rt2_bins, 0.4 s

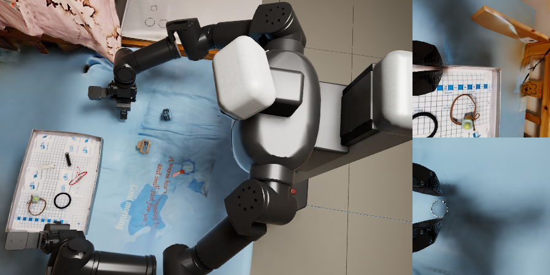R 572 -116 56, 26 1 -96, 18 -98 4, 37. L 648 410 276, 64 4 -77, 9 -100 2, 3. Camera 137 279 1263, 4 -26 -96, -99 -16 0

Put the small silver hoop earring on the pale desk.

0 126 127 129 128 129 129 150 128 128 128 128 128 128 255
